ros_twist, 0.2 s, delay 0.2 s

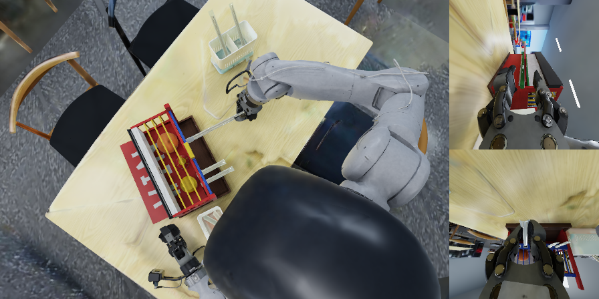R 332 -271 90, 14 28 -95, -90 44 0, 9. L 299 155 98, 95 -30 -1, 1 0 100, 33. Camera 196 -3 1179, 10 -13 -99, -80 -60 0

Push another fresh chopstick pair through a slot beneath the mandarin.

right_twist: {linear: {x: 0.016, y: 0.034, z: -0.001}, angular: {x: 0.00, y: 0.00, z: 0.00}}
right_gripper: {position: 0.003}
left_twist: {linear: {x: 0.000, y: 0.000, z: 0.000}, angular: {x: 0.00, y: 0.00, z: 0.00}}
left_gripper: {position: 0.033}
